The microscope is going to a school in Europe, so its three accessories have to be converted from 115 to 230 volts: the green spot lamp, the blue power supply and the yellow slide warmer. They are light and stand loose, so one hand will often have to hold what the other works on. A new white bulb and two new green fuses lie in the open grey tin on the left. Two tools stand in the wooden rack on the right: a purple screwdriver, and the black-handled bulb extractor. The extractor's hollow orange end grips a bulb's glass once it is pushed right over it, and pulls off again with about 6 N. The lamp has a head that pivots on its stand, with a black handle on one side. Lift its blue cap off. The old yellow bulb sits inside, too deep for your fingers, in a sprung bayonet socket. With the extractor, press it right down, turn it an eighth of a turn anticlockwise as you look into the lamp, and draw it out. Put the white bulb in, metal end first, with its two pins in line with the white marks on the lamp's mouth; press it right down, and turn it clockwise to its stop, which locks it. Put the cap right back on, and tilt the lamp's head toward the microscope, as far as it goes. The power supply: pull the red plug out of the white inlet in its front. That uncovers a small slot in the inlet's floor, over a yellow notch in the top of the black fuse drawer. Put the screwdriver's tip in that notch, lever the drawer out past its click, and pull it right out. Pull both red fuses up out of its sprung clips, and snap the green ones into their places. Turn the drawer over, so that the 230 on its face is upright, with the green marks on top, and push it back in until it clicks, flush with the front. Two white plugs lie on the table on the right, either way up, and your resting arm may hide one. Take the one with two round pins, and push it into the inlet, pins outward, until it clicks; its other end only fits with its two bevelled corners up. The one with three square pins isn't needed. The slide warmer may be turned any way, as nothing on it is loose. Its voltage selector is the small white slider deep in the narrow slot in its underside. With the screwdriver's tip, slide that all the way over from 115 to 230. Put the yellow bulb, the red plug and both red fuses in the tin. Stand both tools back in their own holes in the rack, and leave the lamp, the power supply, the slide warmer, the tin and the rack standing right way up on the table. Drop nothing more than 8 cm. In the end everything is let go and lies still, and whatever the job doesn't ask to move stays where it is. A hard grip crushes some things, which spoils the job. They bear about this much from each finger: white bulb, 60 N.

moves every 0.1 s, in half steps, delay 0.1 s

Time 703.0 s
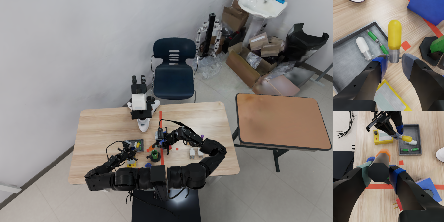C560 R480780352425566496495501600021e567752329 L443826364547564561586482452019e404756296

Re504488504 L471516517479472513490
Re504488504 L469514521481470515490
L471512519481470513490
L471512519481470513490
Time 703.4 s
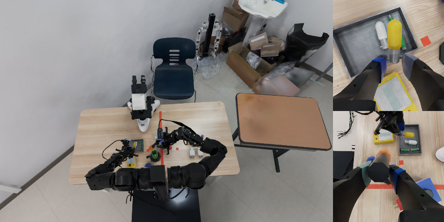C560 R480780352425566496495501600021e567751330 L437830366527578557595486474019e405757297

L469514519481470515490
L471516519479470515490
L471518517479470515490
L471526517483474513490
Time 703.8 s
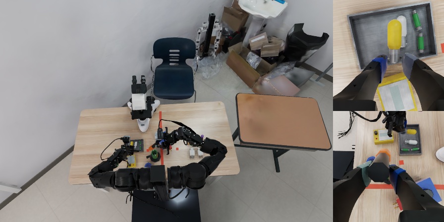C560 R480780352425566496495501600021e567751330 L431834369507587548600495496019e407761301

L475534513486480509490
L480530507490484508490
L486524505496492506490
L492522502
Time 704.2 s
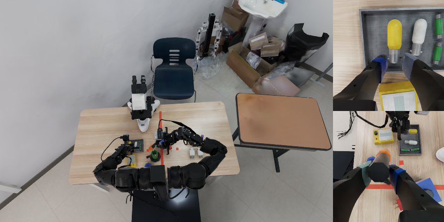C560 R480780352425566496495501600021e567751330 L429840370498591542600499506019e411765305

L494522500
L494518500
L496516500
L494516500
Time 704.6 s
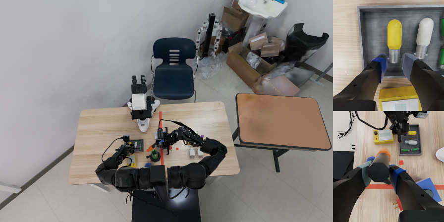C560 R480780352425566496495501600021e567750330 L429843371498591542600499507019e413766306

Re502490504 L496516500
Re502490504 L494512498
L496510498
L496510496498500500514
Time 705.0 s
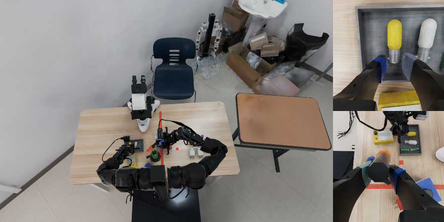C560 R480780352425566496495500600021e568750330 L429844372498590543600499506019e414767307

L496508494496500500509
L494508494496498502506
L496504496e504506494
L496502498
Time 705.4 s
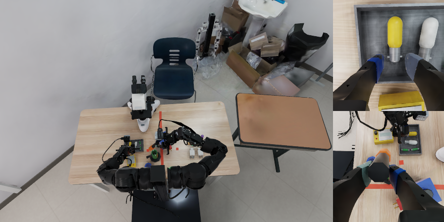C560 R480780352425566496495501600021e568749330 L429845371498591542600500506028e414768307

L496502498
L496502498
hold
hold
hold
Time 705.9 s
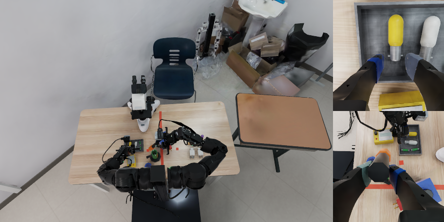C560 R480780352425566496495501600021e568749330 L428845371497591542600500507028e415768306

hold
hold
hold
L498470500
L498440502
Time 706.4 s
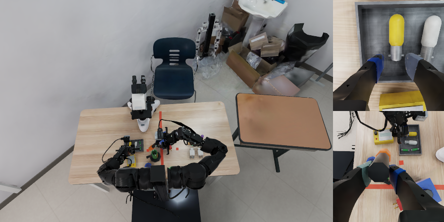C560 R480780352425566496495501600021e568749330 L429845370497591540600500507028e414767306

L520438509502510500500
L548452510502520498500
L552478512502518498500
L536498510502512498500
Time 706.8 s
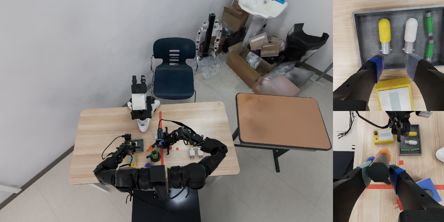C560 R480780352425566496495501600021e568749330 L434835371501591541600500498028e411765306

L522508505502508500500
L516506505502508500500
L514504507
L508506506
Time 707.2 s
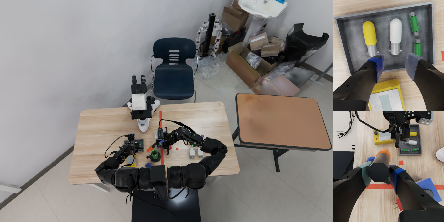C560 R480780352425566496495501600021e568749330 L438837371503591541600500494028e413766307

L502510504
L500512502
L500510500
L502506500
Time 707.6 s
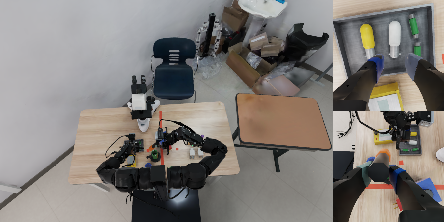C560 R480780352425566496495501600021e568749330 L438839372503591542600500494028e414766307

hold
hold
hold
L502510500
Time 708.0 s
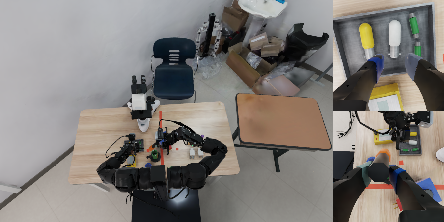C560 R480780352425566496495501600021e568749330 L438839372503591542600500494028e414767307

L502518500
L502520498
L500516500
L500514502
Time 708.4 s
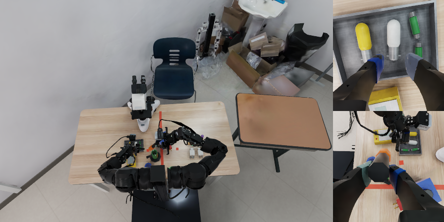C560 R480780352425566496495501600021e568749330 L438843372503591542600500493028e415768308

L500516502498502500500
L500512500
L498506502
L500502506
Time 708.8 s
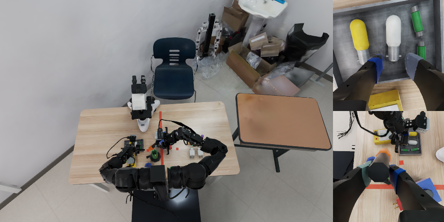C560 R480780352425566496495501600021e568749330 L438845371504591540600499493028e417769308

L502500504502500500472
L500498504502500500472
L500498504502500500482
L500498504502500500482
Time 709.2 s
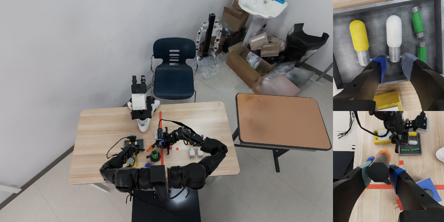C560 R480780352425566496495501600021e568749330 L439846371504591541600499493019e417769308

L500498504502500500482
hold
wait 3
L500472498
L498446494500502498490
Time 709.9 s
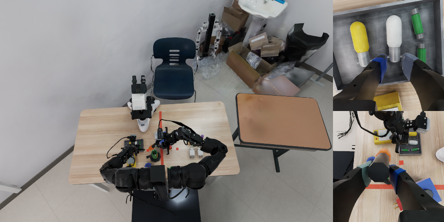C560 R480780352425566496495501600021e568749330 L439844371504591541600500492019e415768307

L508448490510512492490
L518462491521522487490
L525476481523526485490
L519480479523526487490
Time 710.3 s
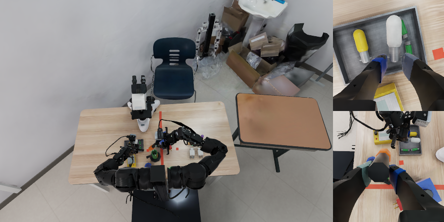C560 R480780352425566496495501600021e568749330 L442835370516584551598494479019e410764303

L517480479521526487490
L519482477519526487490
L517484479521526487490
L515484479521524487490
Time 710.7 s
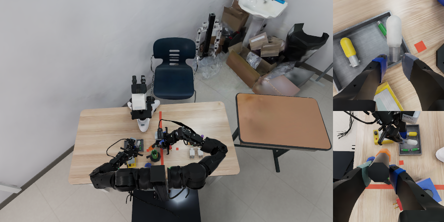C560 R480780352425566496495501600021e568749330 L447830367535572560591490459019e407761298

L515484479521524489490
L513484479521524489490
L517484479521524487490
L517486479519524487490
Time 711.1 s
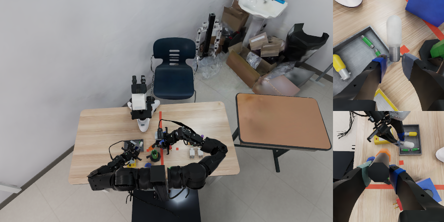C560 R480780352425566496495501600021e568749330 L451826364552557563581490442019e406759296

L517484481521526487490
L515480485523524489490
L513482485521524489490
L517482483521524487490
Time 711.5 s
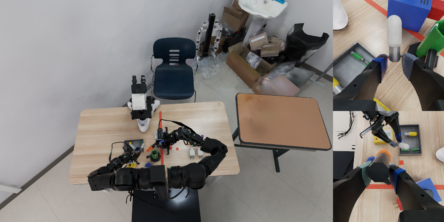C560 R480780352425566496495501600021e568749330 L455821360569542559567494426019e406759296

L517482485521524487490
L517480489521524487490
L517480489523524487490
L517480487523524487490
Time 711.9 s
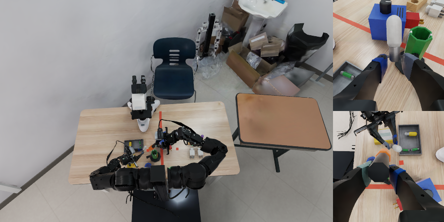C560 R480780352425566496495501600021e568749330 L459817356583525551552501415019e408762298

L515482487523522487490
L515482489523522487490
L515482489523524489490
L514480491523524489490
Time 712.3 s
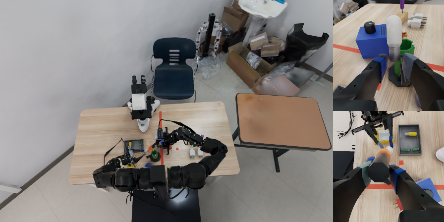C560 R480780352425566496495501600021e568749330 L463813352592509537536511407019e410764301

L512476497512512493490
L510476504
L510474502
L508476502
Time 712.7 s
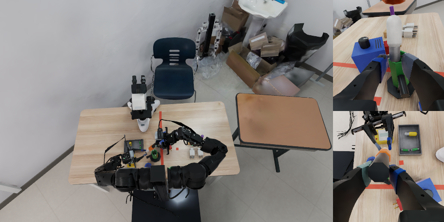C560 R480780352425566496495501600021e568749330 L465809352595504532531516406019e411765303

L506486500
L500496502
hold
hold
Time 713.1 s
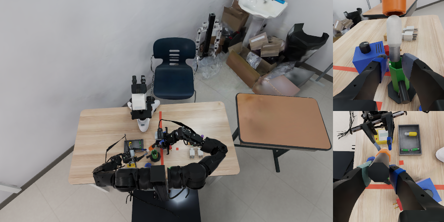C560 R480780352425566496495501600021e568749330 L467807352595504532531516406019e410764302

L504502506
L512504509
L512496507
L508488500
R502502502 L508480500
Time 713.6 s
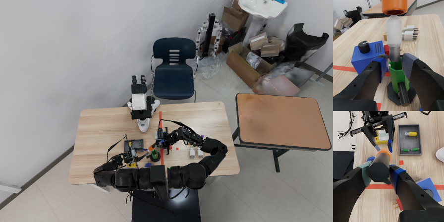C560 R480780352425566496495501600021e568749330 L469806352595504532531515406019e409763302

R502502502500500498490 L506480500
R502504500 L510476502500498496490
R502506500500500496490 L510478504502498496490
R502508498 L506484502
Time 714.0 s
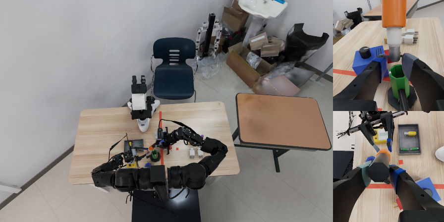C560 R480780353426567496495500600021e568749330 L470804352594505532531515406019e408762301

R502506498 L508480502502500494490
R502508500 L508476504502500492490
R502508500 L508476504502500492490
R502508498 L512472503502500490490
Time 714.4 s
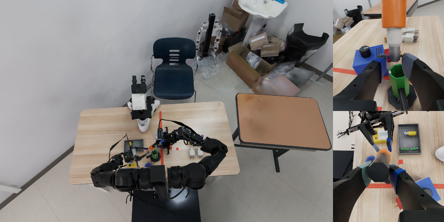C560 R480779353425567496495500600021e568749330 L470804352594507533532515406019e407761301

R502510498498500496490 L514468505505500488490
R502510498 L514468505505502488490
R502508500 L508476504504500490490
R504506500 L506478506504500492490
